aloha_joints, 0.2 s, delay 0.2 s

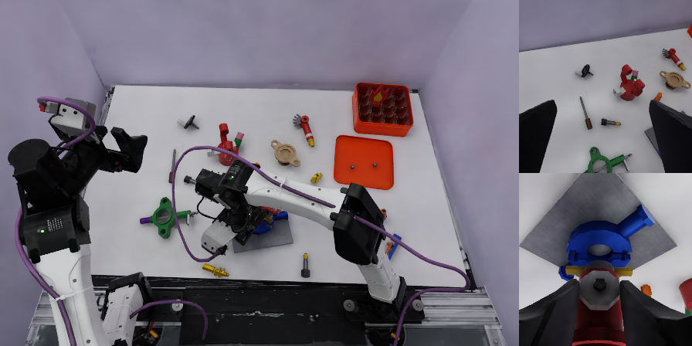R joints 64 119 105 -75 0 -81, 205 38 112, 1 2 -100, 57 82 2, 36. L joints 18 46 69 -31 35 -1, 260 286 400, 95 -29 -13, -29 -95 8, 87. Camera -166 15 965, 51 0 -86, 0 -100 0
[0.308, 0.800, 1.196, -0.544, 0.604, -0.009, 1.00, 1.110, 2.082, 1.831, -1.307, -0.006, -1.413, 0.41]

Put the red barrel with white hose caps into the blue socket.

[0.308, 0.800, 1.196, -0.544, 0.604, -0.009, 1.00, 1.119, 2.091, 1.816, -1.300, 0.002, -1.436, 0.00]
